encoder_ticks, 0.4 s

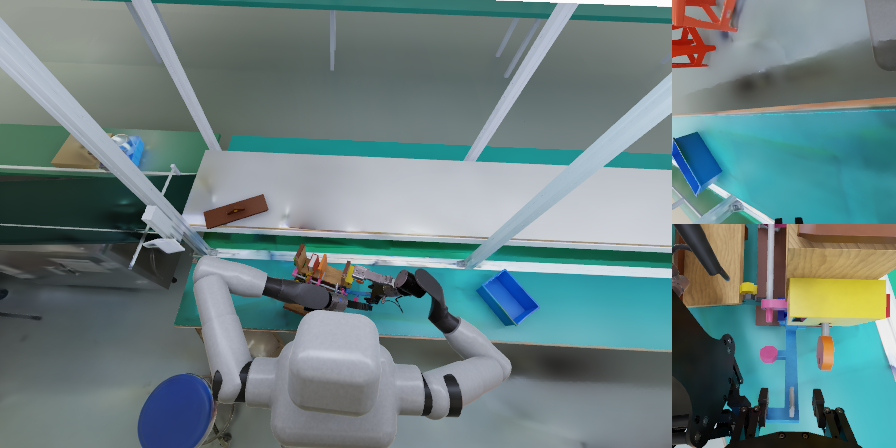R joints 21 52 -32 -127 -6 68 70, 312 -120 141, 12 39 -91, 96 -29 1, 43. L joints -83 30 116 -119 33 3 -22, 259 -113 129, 8 -73 -68, 23 68 -70, 12. Camera 12 8 1196, 49 1 -87, 6 -100 2
2283,2636,1679,600,1980,2823,2849,43,1104,2386,3370,691,2429,2086,1798,12

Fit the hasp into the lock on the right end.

2264,2670,1758,616,2049,2808,2883,43,1104,2386,3370,691,2429,2086,1798,0
